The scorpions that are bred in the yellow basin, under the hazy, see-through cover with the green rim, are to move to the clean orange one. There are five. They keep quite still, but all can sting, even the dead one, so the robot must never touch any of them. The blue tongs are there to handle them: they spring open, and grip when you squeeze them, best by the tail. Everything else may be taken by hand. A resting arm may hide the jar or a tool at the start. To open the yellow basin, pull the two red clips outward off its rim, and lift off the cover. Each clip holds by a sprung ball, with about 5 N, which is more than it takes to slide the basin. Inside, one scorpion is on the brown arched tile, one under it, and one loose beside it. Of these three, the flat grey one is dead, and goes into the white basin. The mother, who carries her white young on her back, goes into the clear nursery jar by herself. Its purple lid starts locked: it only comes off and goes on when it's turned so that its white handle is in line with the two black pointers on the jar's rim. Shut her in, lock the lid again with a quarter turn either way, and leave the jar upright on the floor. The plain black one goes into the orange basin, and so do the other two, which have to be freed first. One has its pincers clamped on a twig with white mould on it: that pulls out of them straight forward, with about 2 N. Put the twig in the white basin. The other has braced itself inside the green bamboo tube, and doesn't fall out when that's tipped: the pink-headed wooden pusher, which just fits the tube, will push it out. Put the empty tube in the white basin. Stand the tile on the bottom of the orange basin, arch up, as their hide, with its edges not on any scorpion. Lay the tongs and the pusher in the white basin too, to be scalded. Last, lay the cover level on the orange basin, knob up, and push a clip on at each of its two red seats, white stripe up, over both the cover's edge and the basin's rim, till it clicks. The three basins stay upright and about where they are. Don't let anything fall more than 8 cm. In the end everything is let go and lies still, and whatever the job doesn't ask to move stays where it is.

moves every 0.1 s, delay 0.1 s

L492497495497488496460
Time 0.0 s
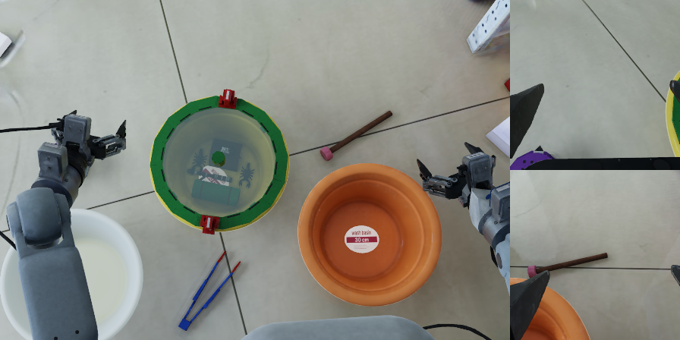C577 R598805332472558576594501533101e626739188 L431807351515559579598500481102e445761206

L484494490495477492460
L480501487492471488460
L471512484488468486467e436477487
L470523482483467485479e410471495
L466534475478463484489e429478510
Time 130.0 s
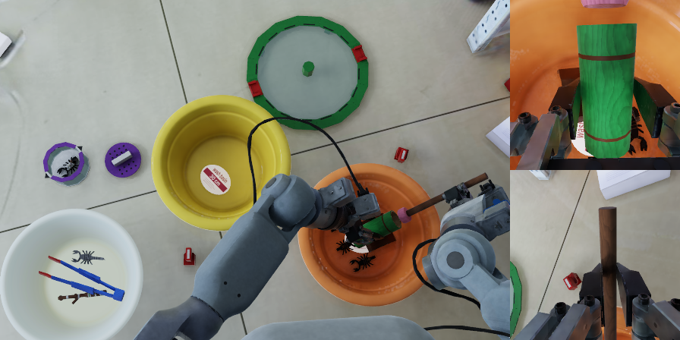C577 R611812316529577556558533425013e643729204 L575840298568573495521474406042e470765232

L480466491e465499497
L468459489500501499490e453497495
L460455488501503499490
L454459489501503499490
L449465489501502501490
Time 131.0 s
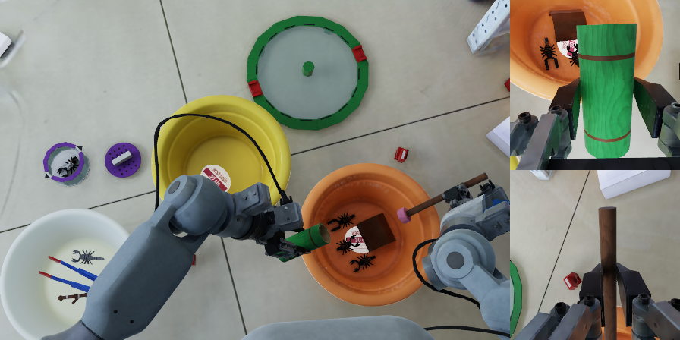C577 R611811316529577556558533425013e643729204 L530811286564576490516474405042e428755222

L438493487500501504490
L438496488499501505490
L437499487499501506490
L437502487499501506490
L437504486499501506490e463458487
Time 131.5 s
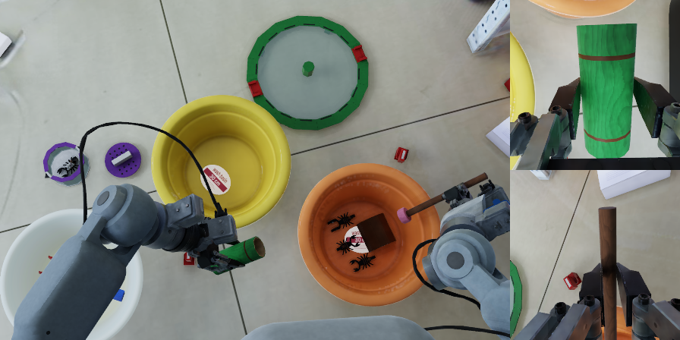C577 R611811316529577556558533425013e643729204 L498809279557582488516475405042e409740213

L438506486499501506490e465456490
L437509486499501507490
L438513485499501507490
L437515485499500507490
L437517484498500508490
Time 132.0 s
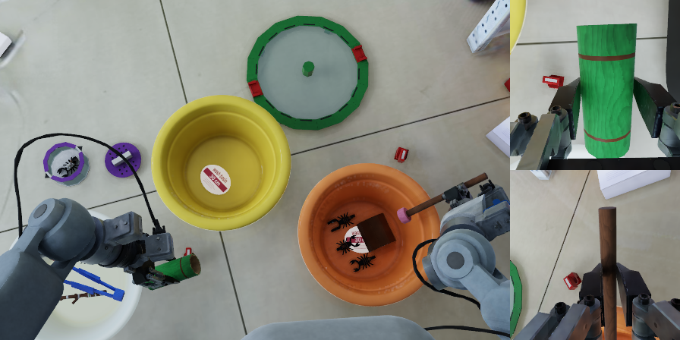C577 R611811316529577556558533425013e643729204 L470812273548587486516476404042e395722206

L437519484498500509490e485465497
L439522484498500509490e488470499
L439525482498500509490
L442530481498500510490
L442533482498499512490
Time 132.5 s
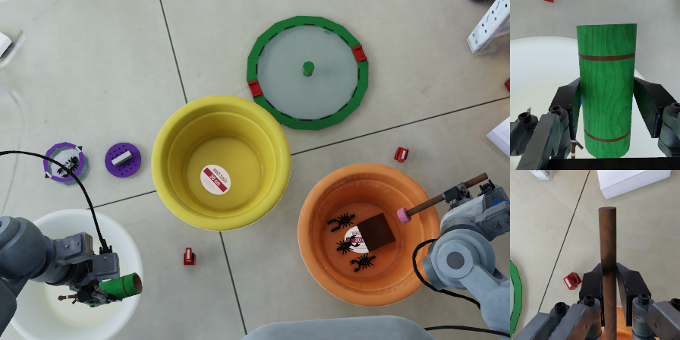C577 R611811316529577556558533425013e643729204 L437823264533593484519477404042e389708204

L451541482497499512490
L457547482497499513490
L476547490498498510490
L488544495498498507490
L497532499499499503490
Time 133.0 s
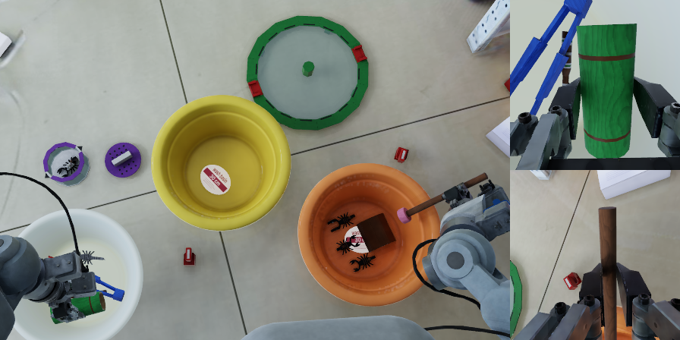C577 R611811316529577556558533425013e643729204 L417844257514597481523478405042e392714203

L497521499
L497510501
L499504500
hold
hold
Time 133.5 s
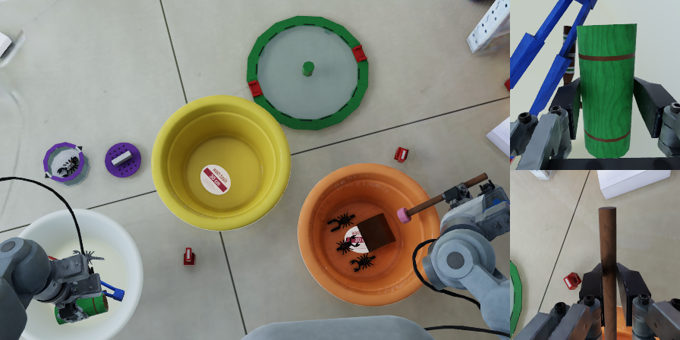C577 R611811316529577556558533425013e643729205 L417852257512597480525478406042e395721204

hold
R488493497497497503490 L500500500500500500516
R475487494494495507490 L500500500500500500516
R457489491493494509490 L500500500500500500514
R443495489492493509490 L500500500500500500505
R434502486492493509490 L499487501
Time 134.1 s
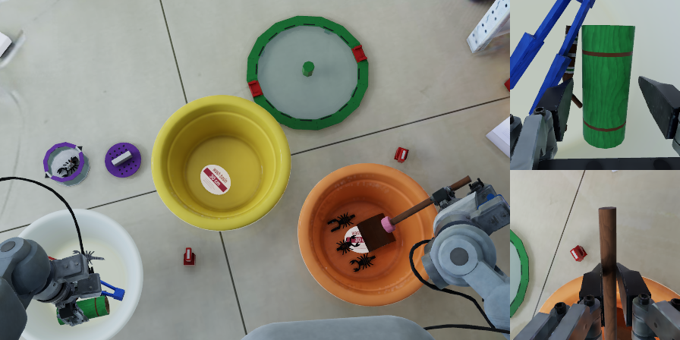C577 R599809312518585550560531426013e642730206 L417852257512597480525478406057e395720204

R434503487493494509490 L498475502
R435505486493494509490 L503465505503512499500
R435505486493494508490e471530509 L512462506506524497500
R435506485493494508490e469529510 L530464507507532496500
R435506486494494509490 L541468507507535496500
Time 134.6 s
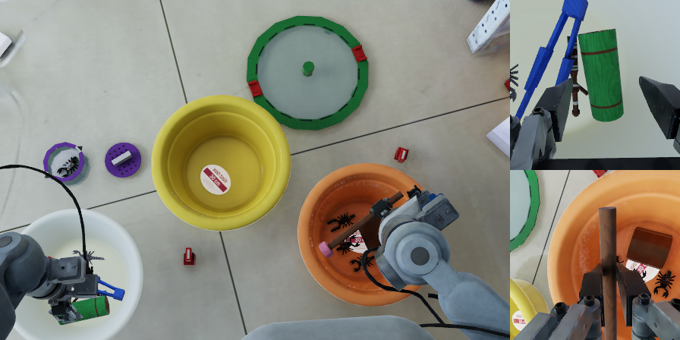C577 R566811304499592539563531429013e631744211 L418838259510598483502483401057e390711205

R438507485493494508490 L553471507507536495500
R437508484492494508490 L554471510507536496500
R437510485492494509490 L559472510506537496500
R438513485492494509490 L563473511506537496500
R454519488493494508490 L564474511506536496500
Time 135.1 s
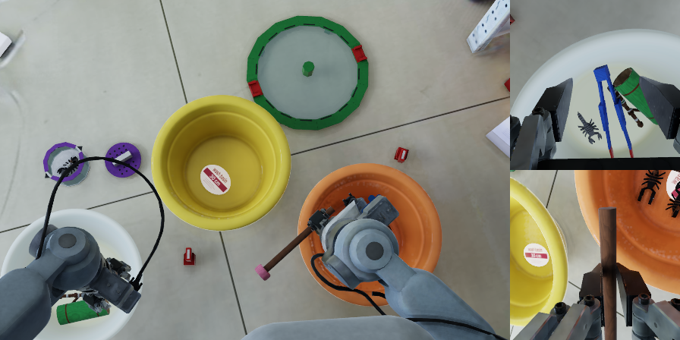C577 R536814296483595528565532431013e616755216 L439826264506599489446494416057e389709209

R468524491493494508490 L564475511506536497500
R488517496496497503490e503499511 L564477511506536498500
R499507501e508497511 L565479511506536498500e522535537
R501502501 L562481511505537498500e522526551
L559482512505537500500
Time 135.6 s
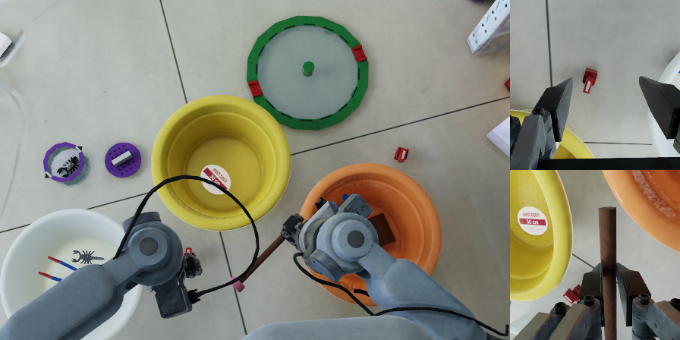C577 R522820293472594518567533433013e611757221 L471815269504600495405502467057e398728220

L556486512505537501500
Re508496508 L553488511504538502500e529485594
Re510496510 L546494510504537503500e536484584
L540498512504537504500
L529507508503536504500
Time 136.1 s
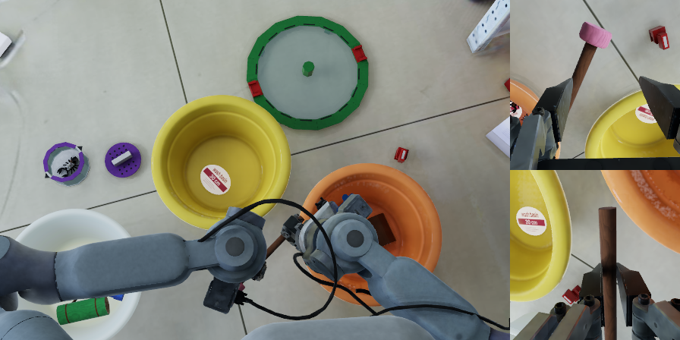C577 R522821292472594518567533433013e614756223 L502808276501600502409500541057e412727262

L521514507503534504500
Re506497505 L509511502501518503500e516489524
Re506497505 L502504500500504501500e506488516
L497500503
hold
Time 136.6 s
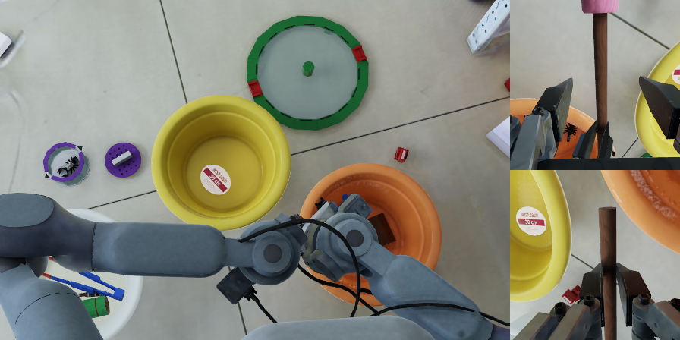C577 R522821292472594518567533433013e615756225 L509811278498600505430495571057e423725276

hold
hold
L502513501500499500476
L504526502500499500476
L501528499499500501483e508498508
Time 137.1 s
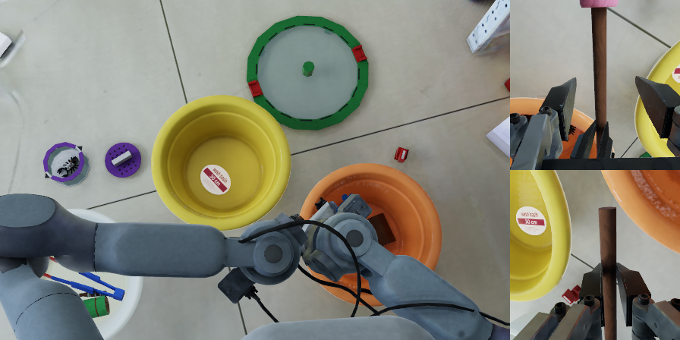C577 R522821292472594518567532433013e615756225 L510814279498600506429495570045e424725276

L499522498499500501495e507490513
L497510504
L498504501
hold
hold
